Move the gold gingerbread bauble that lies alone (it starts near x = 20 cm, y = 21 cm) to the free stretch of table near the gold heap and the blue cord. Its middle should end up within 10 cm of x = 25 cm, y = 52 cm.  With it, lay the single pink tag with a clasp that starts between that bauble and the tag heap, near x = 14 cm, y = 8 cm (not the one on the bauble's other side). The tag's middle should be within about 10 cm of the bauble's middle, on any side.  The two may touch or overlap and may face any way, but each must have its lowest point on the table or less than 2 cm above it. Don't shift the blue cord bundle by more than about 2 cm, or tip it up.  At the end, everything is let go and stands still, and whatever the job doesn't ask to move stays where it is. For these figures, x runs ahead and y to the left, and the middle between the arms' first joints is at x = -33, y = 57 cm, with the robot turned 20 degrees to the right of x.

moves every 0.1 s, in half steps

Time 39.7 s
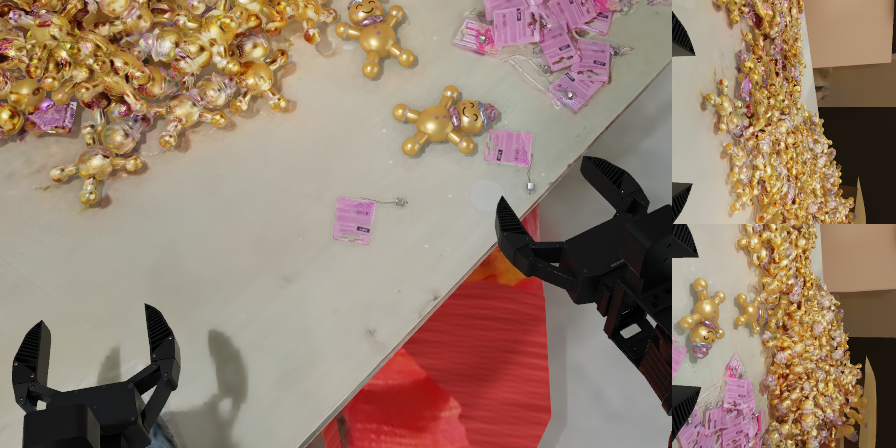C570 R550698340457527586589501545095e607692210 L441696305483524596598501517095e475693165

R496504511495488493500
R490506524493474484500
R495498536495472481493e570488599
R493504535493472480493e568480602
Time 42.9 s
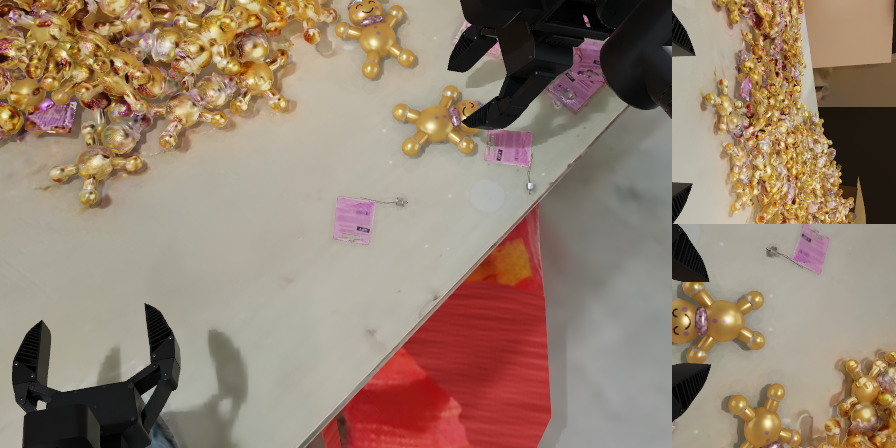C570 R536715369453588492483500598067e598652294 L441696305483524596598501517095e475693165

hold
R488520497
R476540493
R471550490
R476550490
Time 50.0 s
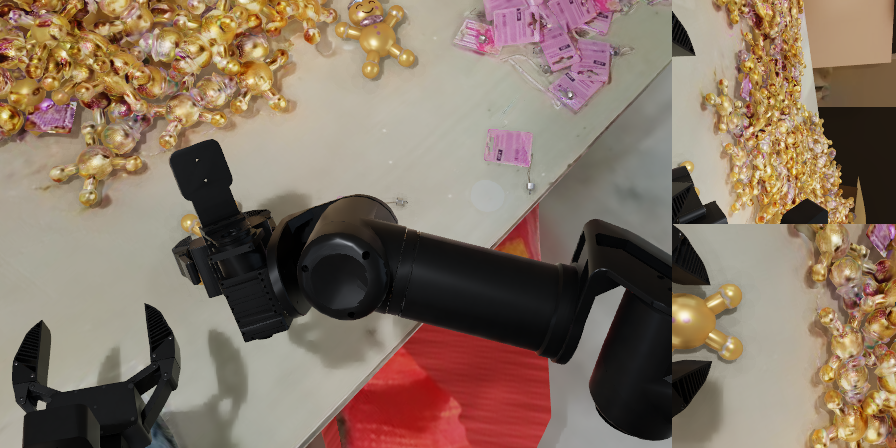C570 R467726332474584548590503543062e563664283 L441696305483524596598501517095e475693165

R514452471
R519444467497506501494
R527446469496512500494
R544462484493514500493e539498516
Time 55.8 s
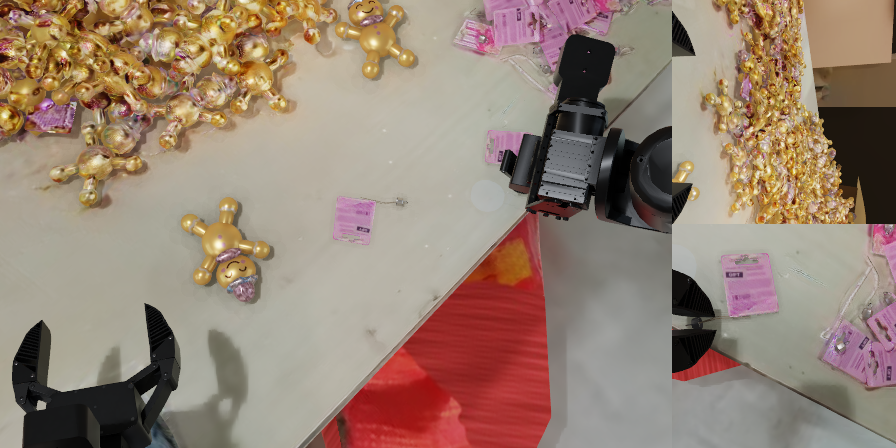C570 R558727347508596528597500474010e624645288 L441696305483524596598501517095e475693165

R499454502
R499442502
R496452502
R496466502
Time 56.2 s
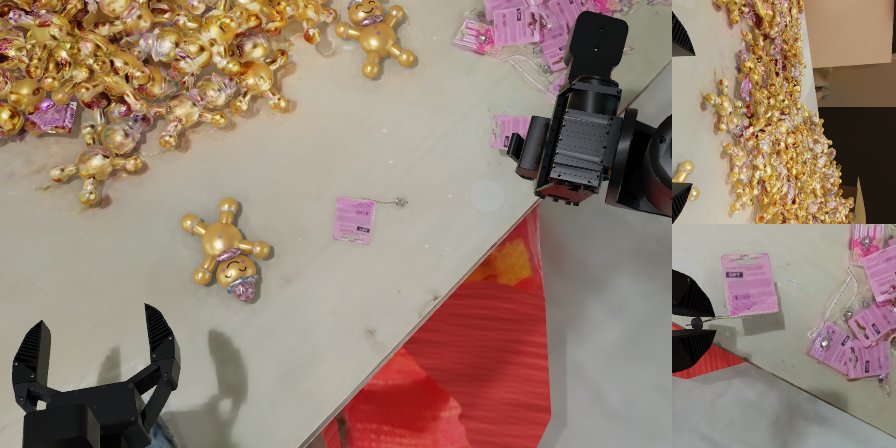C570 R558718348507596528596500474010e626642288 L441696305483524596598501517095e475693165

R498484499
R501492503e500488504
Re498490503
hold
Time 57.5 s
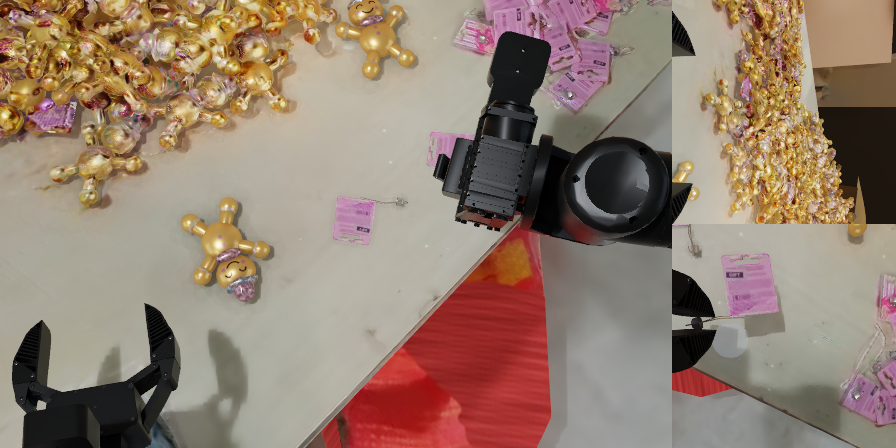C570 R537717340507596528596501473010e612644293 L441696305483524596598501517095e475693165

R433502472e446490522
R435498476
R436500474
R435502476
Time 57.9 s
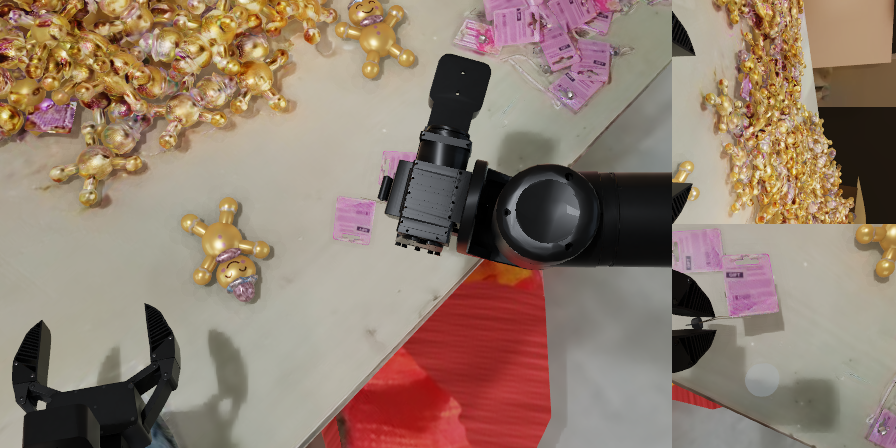C570 R524716334507596528597501474010e601644297 L441696305483524596598501517095e475693165

R435502476e436488514
R436502474e435482513
R436496479
R435500476
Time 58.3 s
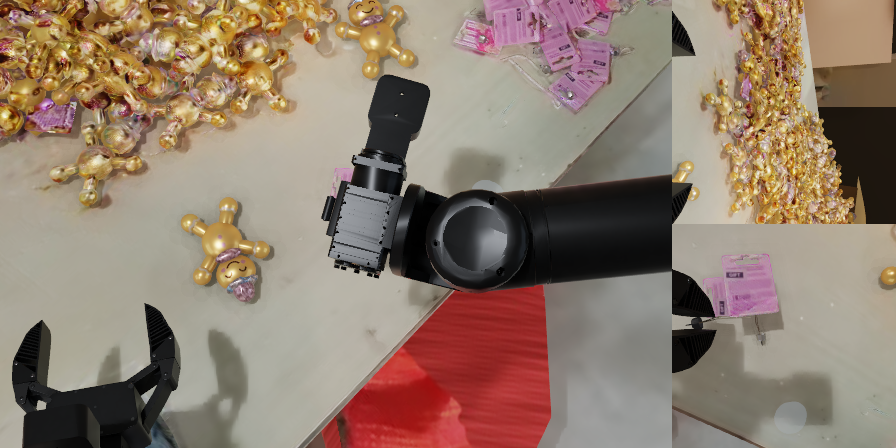C570 R510717329507596528597501474010e588643298 L441696305483524596598501517095e475693165

R435500476
R436502474e429484498
R436504474e428478497
R464500490
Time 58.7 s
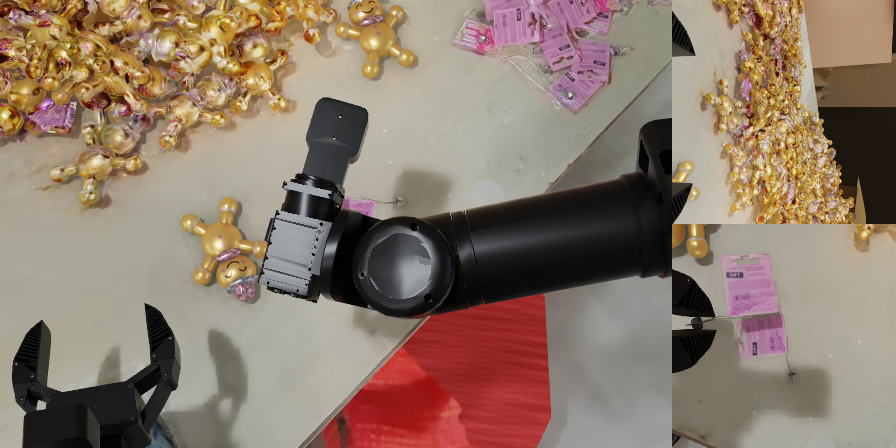C570 R497717324507596528597500474010e575641298 L441696305483524596598501517095e475693165

R474514494
R472526493
R468528484e457494491
R484516491e471482497
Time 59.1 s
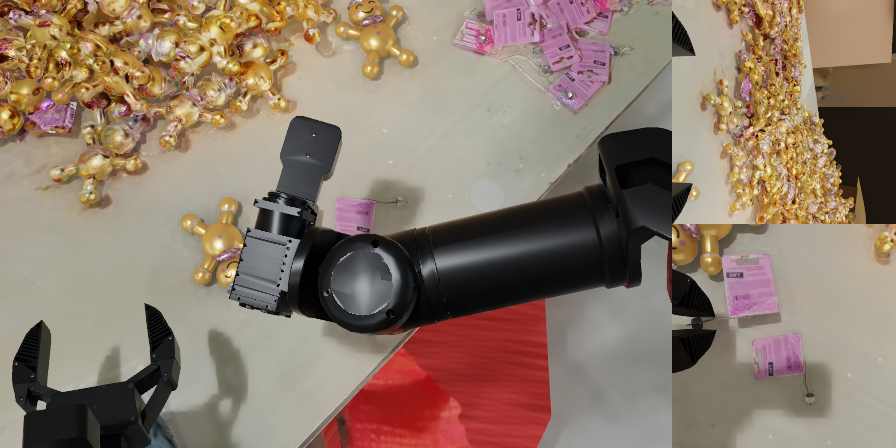C570 R492721321507596528597500474010e569641296 L441696305483524596598501517095e475693165

R496512502
R498518503
R497524498
R498520496
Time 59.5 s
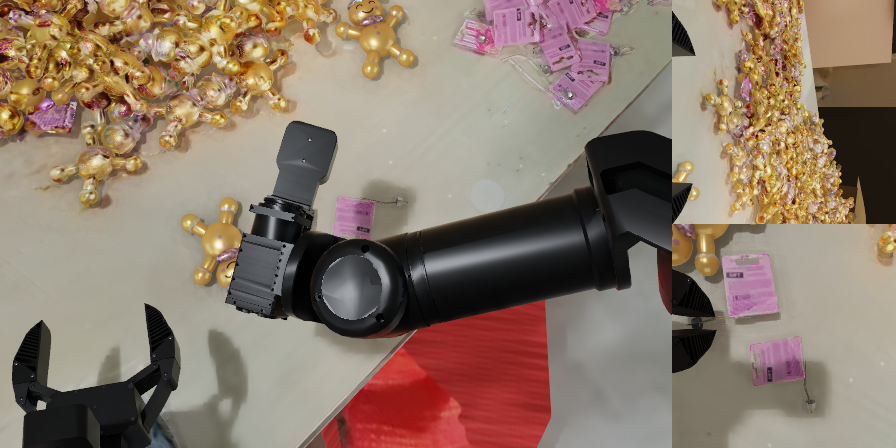C570 R491724322507596529596501474010e567641296 L441696305483524596598501517095e475693165

R499518497
R499516497
R498516496e489500496
R497516498e489500496
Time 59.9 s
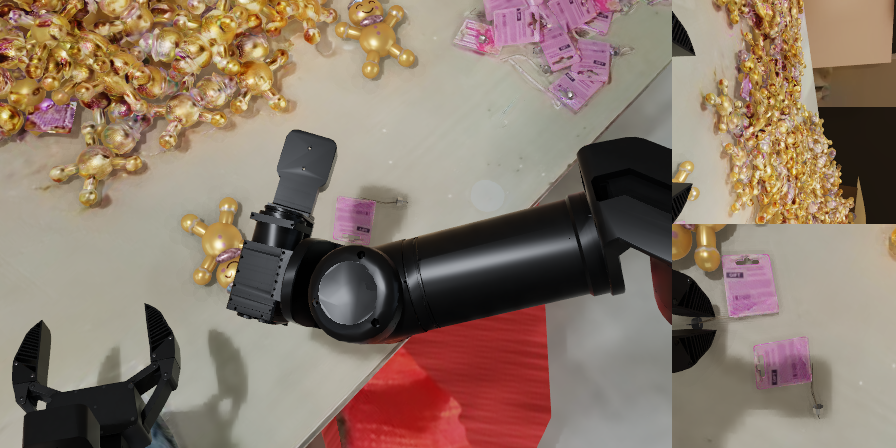C570 R491728321507596528597500474010e566642295 L441696305483524596598501517095e475693165

R497508501
hold
hold
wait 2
R500502500500500500515
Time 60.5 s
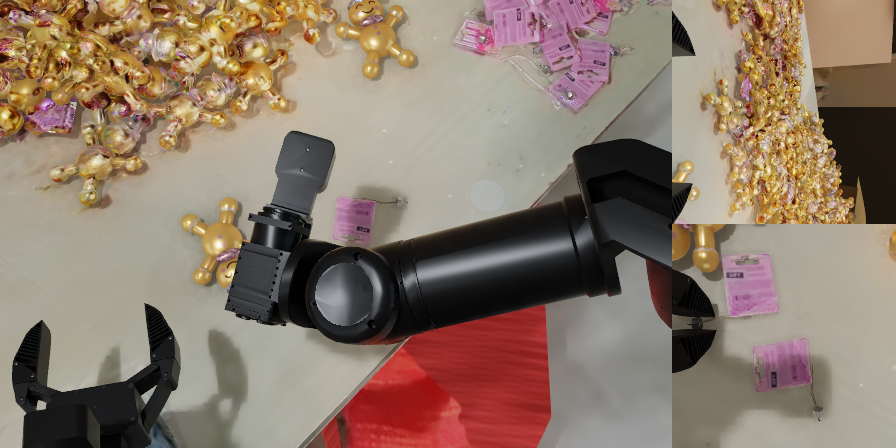C570 R491728322507596528597500474011e565642295 L441696305483524596598501517095e475693165

R500500500500500500515
R500500500500500500512
R501500498500500500505
hold
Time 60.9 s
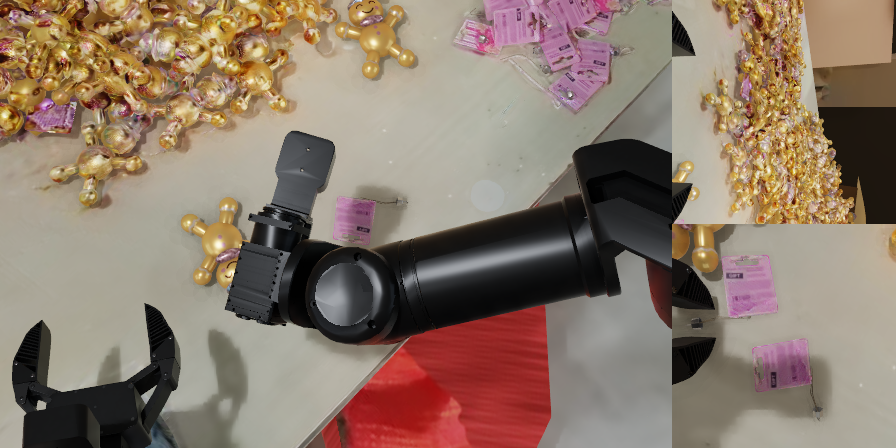C570 R491728322507596529597500474023e566642295 L441696305483524596598501517095e475693165

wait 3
R500486500
R500472500
R496448500
R495434497
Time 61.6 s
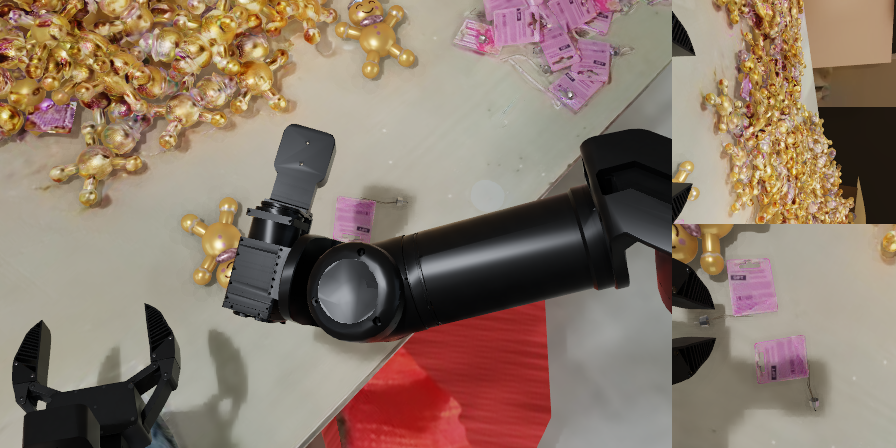C570 R491722321508596528596500474024e566639296 L441696305483524596598501517095e475693165

R492430493
R494432490
R493448492
R494464494
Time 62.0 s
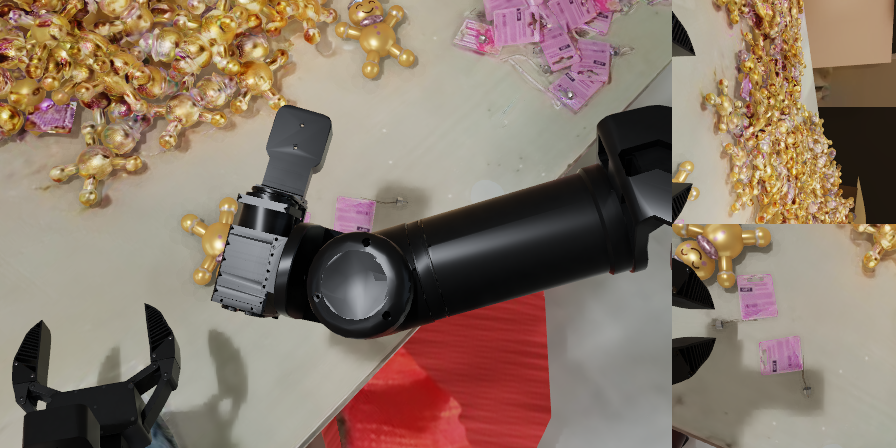C570 R490710319507596528597500474024e567634298 L441696305483524596598501517095e475693165

R498482496
R500492500e496486502
R499496502e497488501
R498496503
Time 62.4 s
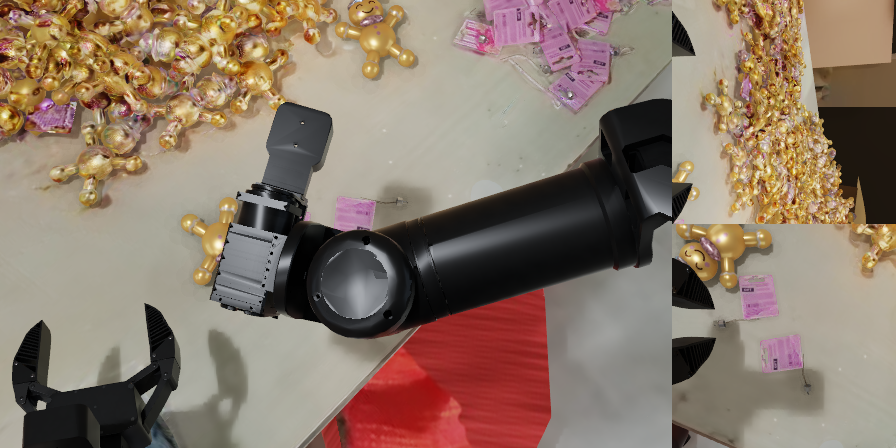C570 R490709319507596528596500474024e567632298 L441696305483524596598501517095e475693165

hold
hold
hold
hold
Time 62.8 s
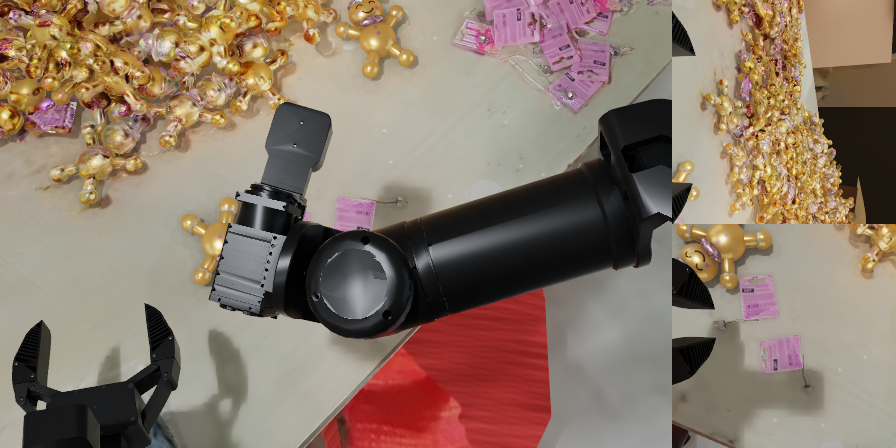C570 R490709319507596528596500474024e567632298 L441696305483524596598501517095e475693165

hold
hold
hold
hold
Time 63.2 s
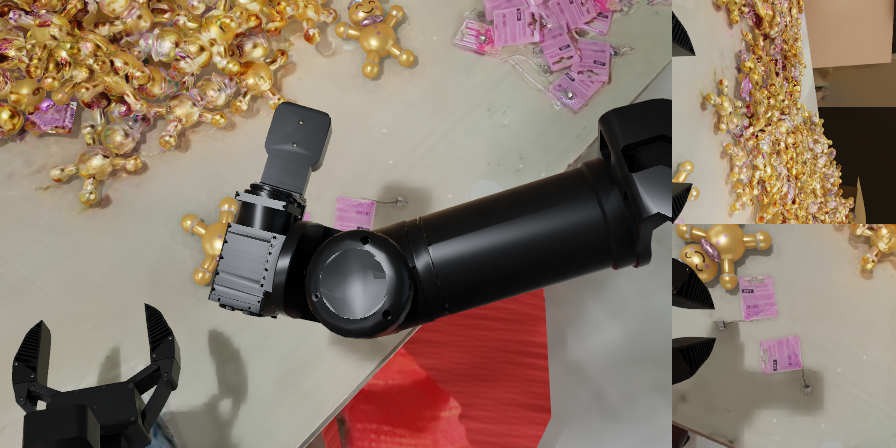C570 R490709319507596528596500474024e567632298 L441696305483524596598501517095e475693165

hold
hold
hold
hold
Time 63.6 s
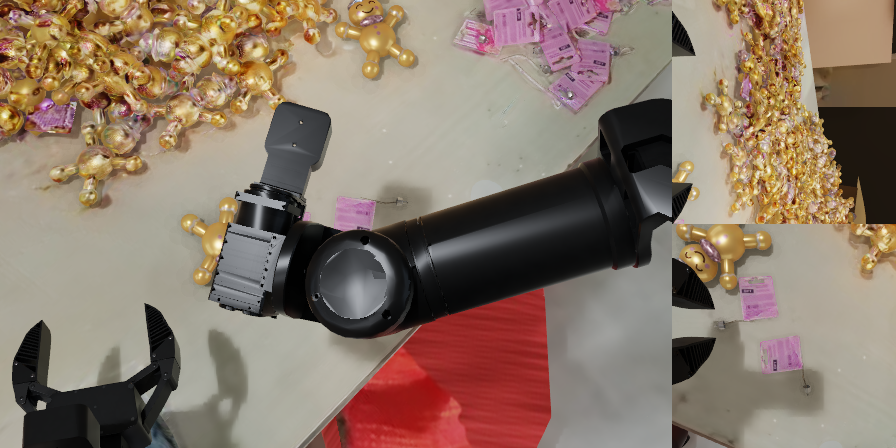C570 R490709319507596528596500474024e567632298 L441696305483524596598501517095e475693165

done
